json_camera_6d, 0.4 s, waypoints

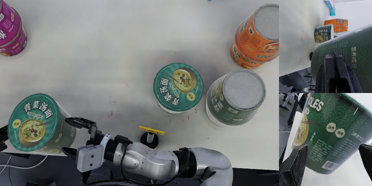R -168 99 794, -94 -26 24, 17 -93 -33, 68. L -281 75 845, 83 -45 34, 21 -32 -92, 0. Camera 993, 0 -27 -96
{"right": {"position": [-0.168, 0.099, 0.794], "rotation": [-0.309, 0.269, -0.912, 0.174, -0.927, -0.333], "gripper": 0.068}, "left": {"position": [-0.281, 0.075, 0.845], "rotation": [-0.524, -0.835, 0.170, 0.209, -0.319, -0.925], "gripper": 0.000}}

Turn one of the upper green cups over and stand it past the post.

{"right": {"position": [-0.190, 0.114, 0.883], "rotation": [-0.435, 0.028, -0.900, 0.203, -0.971, -0.128], "gripper": 0.067}, "left": {"position": [-0.293, 0.100, 0.910], "rotation": [-0.577, -0.785, 0.226, 0.295, -0.458, -0.838], "gripper": 0.000}}
